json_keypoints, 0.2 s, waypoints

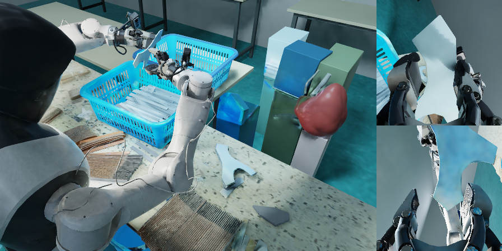R 553 95 406, 5 99 16, -5 16 -99, 66. L 653 175 420, 58 -81 -10, -36 -36 86, 46. Camera -126 -639 888, 60 49 -64, 63 -78 0
{"right": {"points": [546.4, -23.1, 386.8, 554.7, 88.2, 448.3, 550.6, 102.1, 363.7]}, "left": {"points": [584.0, 272.3, 431.4, 641.4, 163.2, 448.0, 665.3, 187.0, 391.3]}}

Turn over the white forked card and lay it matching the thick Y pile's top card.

{"right": {"points": [546.5, -19.0, 387.7, 554.7, 92.4, 448.7, 551.0, 106.1, 364.7]}, "left": {"points": [585.1, 271.2, 432.0, 641.7, 162.8, 450.2, 664.3, 182.2, 399.0]}}
